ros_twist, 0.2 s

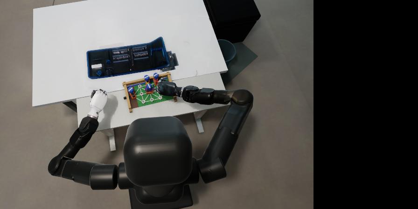R 464 -48 170, 56 27 -79, -19 96 19, 53, tips -34 80 169, -36 151 179, -33 94 115, -52 95 113, -70 99 108. L 442 307 171, 78 34 -52, 55 -77 32, 35, tips 3 88 165, 5 145 178, 14 99 112, 32 102 111, 50 107 111. Camera 25 -5 1151, 31 -2 -95, -8 -100 -1

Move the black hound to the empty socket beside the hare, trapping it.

right_twist: {linear: {x: -0.017, y: -0.263, z: 0.039}, angular: {x: 0.17, y: -0.47, z: -0.26}}
right_gripper: {position: 0.059}
right_thumb: {thumb_x: 0.000, thumb_y: 0.000, thumb_z: 0.000}
right_index: {index_x: 0.000, index_y: 0.000, index_z: 0.000}
right_middle: {middle_x: 0.000, middle_y: 0.000, middle_z: 0.000}
right_ring: {ring_x: 0.000, ring_y: 0.000, ring_z: 0.000}
right_little: {little_x: 0.000, little_y: 0.000, little_z: 0.000}
left_twist: {linear: {x: 0.014, y: -0.054, z: 0.006}, angular: {x: -0.74, y: 0.50, z: 0.06}}
left_gripper: {position: 0.041}
left_thumb: {thumb_x: 0.000, thumb_y: 0.000, thumb_z: 0.000}
left_index: {index_x: 0.000, index_y: 0.000, index_z: 0.000}
left_middle: {middle_x: 0.000, middle_y: 0.000, middle_z: 0.000}
left_ring: {ring_x: 0.000, ring_y: 0.000, ring_z: 0.000}
left_little: {little_x: 0.000, little_y: 0.000, little_z: 0.000}
